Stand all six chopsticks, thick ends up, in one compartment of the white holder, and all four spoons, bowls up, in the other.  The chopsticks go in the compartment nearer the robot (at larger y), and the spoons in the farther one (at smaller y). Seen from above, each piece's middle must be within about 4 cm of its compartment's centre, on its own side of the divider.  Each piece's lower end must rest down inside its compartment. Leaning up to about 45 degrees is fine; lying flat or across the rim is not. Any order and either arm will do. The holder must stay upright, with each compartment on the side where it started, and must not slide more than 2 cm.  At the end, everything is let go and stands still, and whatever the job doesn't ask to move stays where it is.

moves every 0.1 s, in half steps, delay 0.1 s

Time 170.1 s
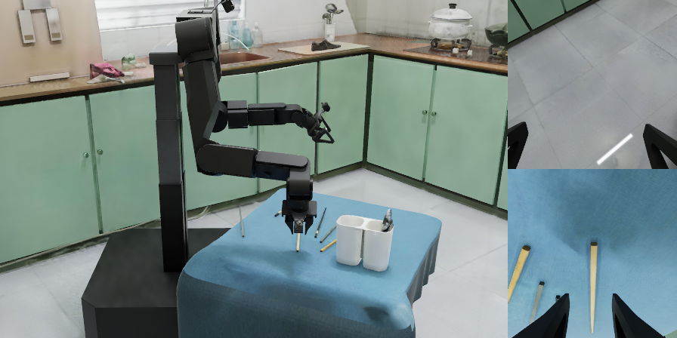C520 R537703658503597525400501509035e472644662 L582678827582556510502515401099e465654830

R498532512
R500538520
R502536520
R504528516
R506514512
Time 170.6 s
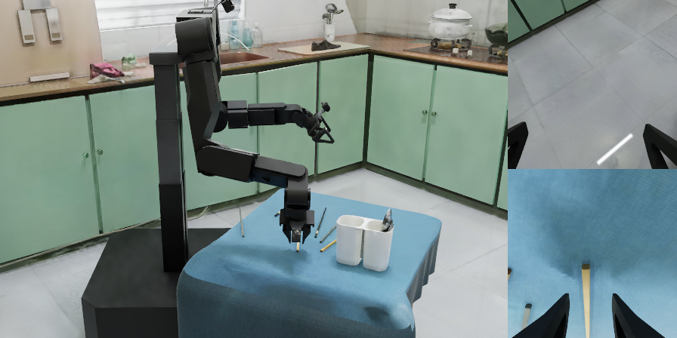C520 R535711658502597525400500509035e471646666 L582678827582556510502515401099e465654830

R510510514
R514510512502502498500
R514512514
R518508516
R520504512e516508524
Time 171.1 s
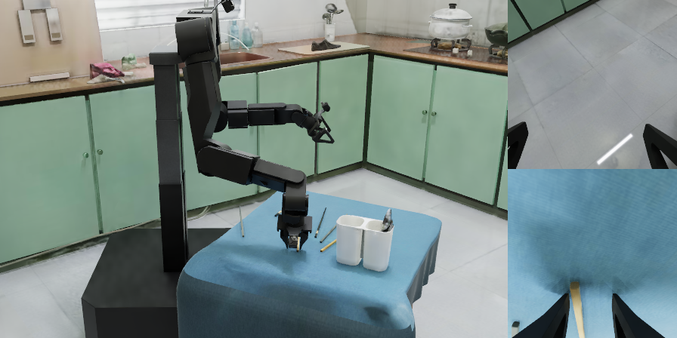C520 R534715658501597525401498511035e471647668 L582678827582556510502515401099e465654830

R520504512e514508524
R520502516
R518502516
R518502516
R516502516
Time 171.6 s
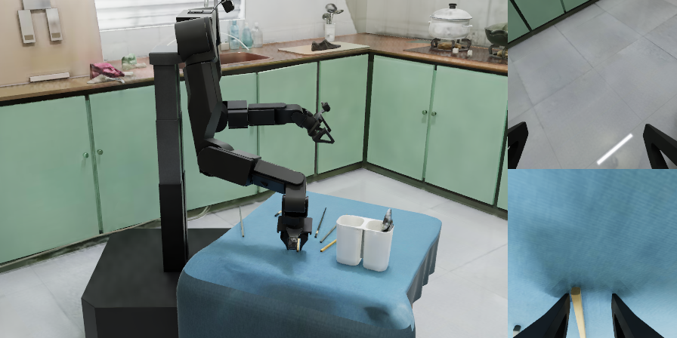C520 R534716657502597525401499512034e472648670 L582678826582556510502515401099e465654830

R516502516
R516502516
R516502516
R516502516
R516502516
R516502516
R516502516
R516502516
R516502516
R516502514
R516502516
R516502516500498498465
R516502516500498498465
R510502516502500500480
R506502512502500500495
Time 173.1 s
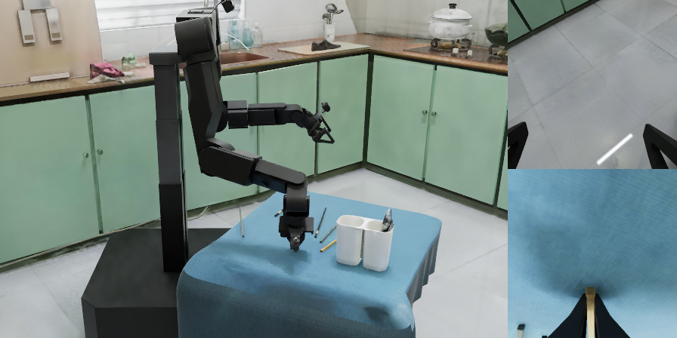C520 R535716658503597524401500511005e473648670 L582678826582556510502515401099e465654830

R506502514502498500494
R506502512502498500494
R506496512
R506488510
R506474506
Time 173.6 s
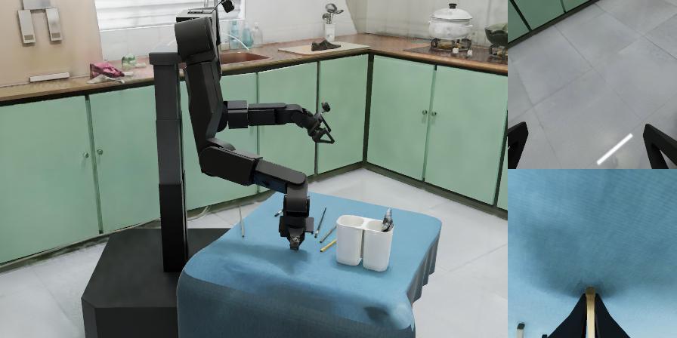C520 R535716659502597526401499512005e473648670 L582678826582556510502515401099e465654830

R508458498
R512458488492496494494
R506464478490496494494
R498478480492496498494
R498488484492496498494
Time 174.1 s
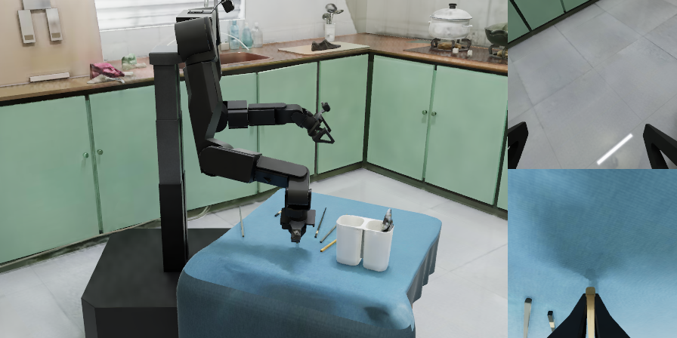C520 R537711661503596529401499513006e473648669 L582678826582556510502515401099e465654830

R500490484494496498494
R500490486
R498490484494498498494
R498490484494498498494
R498492488
R500496494
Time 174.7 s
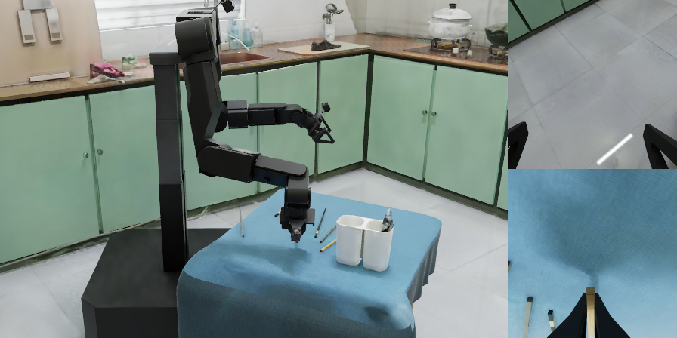C520 R536710660503596527401500512006e472647668 L582678826582556510502515401099e465654830

hold
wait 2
R506494498496496500494
R512486494494492502494
R528470488488484500494
R542454479480478498494
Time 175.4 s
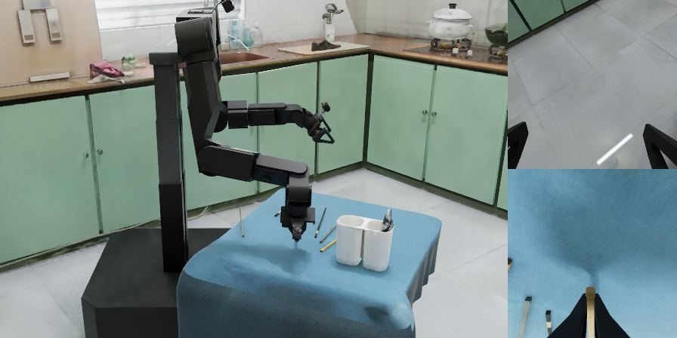C520 R536709659500597523400498507006e473646666 L582678826582556510502515401099e465654830

R562438481478472496494
R572430483476470494494
R570430485474470492494
R564432489474470492494
R562432493476468490494
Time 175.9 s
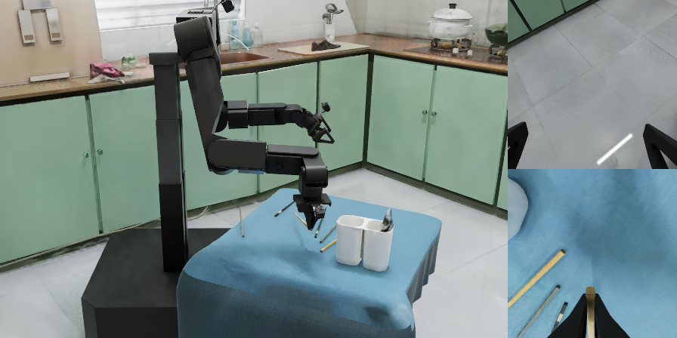C520 R546696654498600501401498483006e481638656 L582678826582556510502515401099e465654830

R564428493476468488494
R560426493474470486494e539452461
R558426497476470486494e539450463
R556422497476470486494
R556424499476470484494
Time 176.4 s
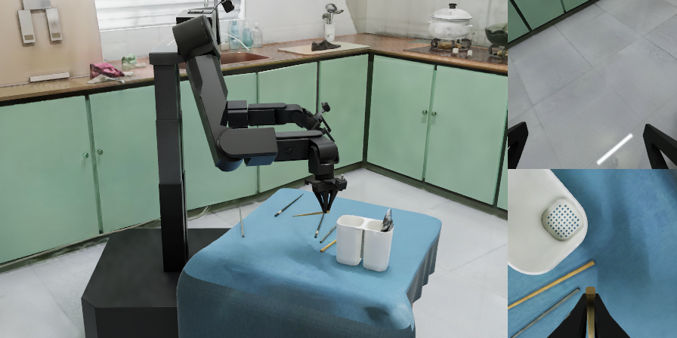C520 R558681651508598479409498458006e488629648 L582678826582556510502515401099e465654830

R552426503478470482494
R548424501478472482494
R546420499478472480494
R546418499478472478494
R540418497480474476494
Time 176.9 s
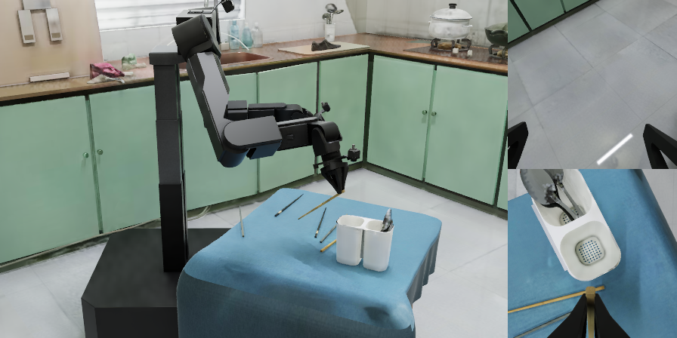C520 R567665650528589464423498437006e490622642 L582678826582556510502515401099e465654830

R536418499480474476494
R532418495482476474494
R528420490482476474494
R520420486484478474494
R516420480484480474494
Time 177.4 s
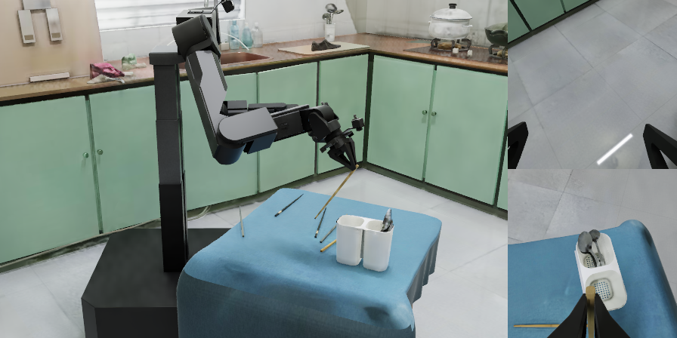C520 R576646649555572458440499420006e487617637 L582678826582556510502515401099e465654830

R516418478486482472494
R514418474487484470494
R510428472488488472494
R508436472490490476494
R508456478494494482494
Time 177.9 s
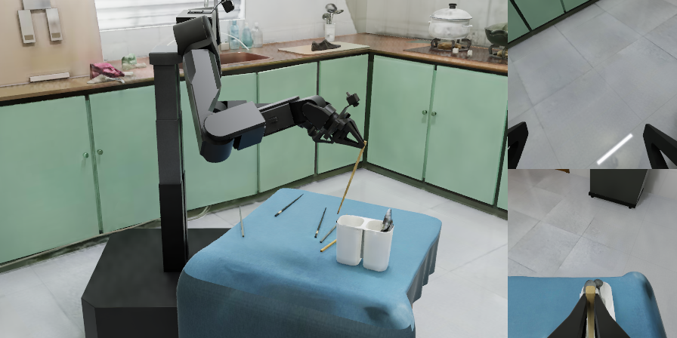C520 R580630644576551460453499412006e479614632 L582678826582556510502515401099e465654830

R504472478498498488494e482508500
R502508486500500494494e484520510
R500534488502502494494
R498568498
R496584490506506504494
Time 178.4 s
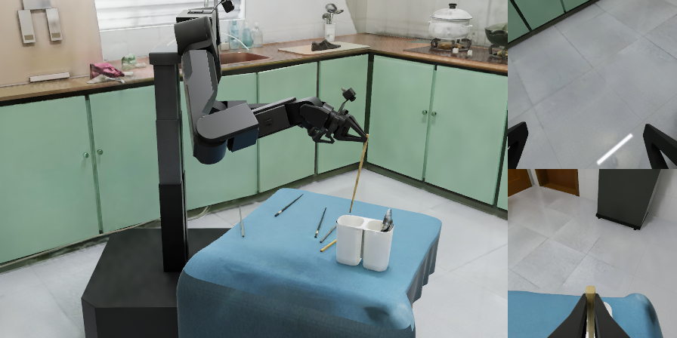C520 R581626643584539462459500409006e474615632 L582678826582556510502515401099e465654830

R496566486504506504494
R498564490504506504494
R498572488502506502494
R498572490504504504494
R494572490506504506494
